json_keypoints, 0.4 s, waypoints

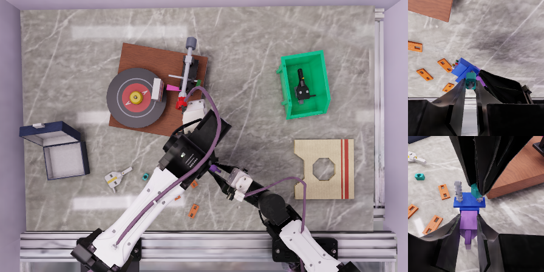R 268 -17 93, 50 85 -14, 86 -51 -3, 20. L 304 7 127, 8 -9 -99, 17 -98 10, 13. Camera 359 1 856, 0 1 -100, 0 -100 -1
{"right": {"points": [207.9, -119.8, 110.1, 251.0, -7.3, 93.7, 285.4, -27.7, 92.6]}, "left": {"points": [294.0, 18.1, 246.5, 306.8, -9.0, 129.2, 301.2, 23.3, 125.7]}}

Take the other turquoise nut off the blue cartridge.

{"right": {"points": [208.8, -119.5, 111.8, 260.9, -11.9, 97.6, 278.1, -22.1, 97.2]}, "left": {"points": [291.0, 26.7, 249.6, 301.6, -4.2, 133.8, 306.5, 14.9, 130.8]}}
